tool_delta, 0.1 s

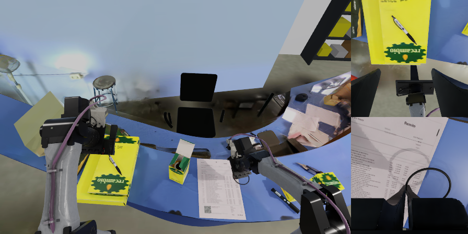R 291 834 365, -11 94 32, 97 3 23, 3. L -263 581 347, 2 88 47, 100 1 -5, 87. Camera 885, 1 75 66, 100 -1 0

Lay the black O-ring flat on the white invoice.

R526475504498502495497 L500500500
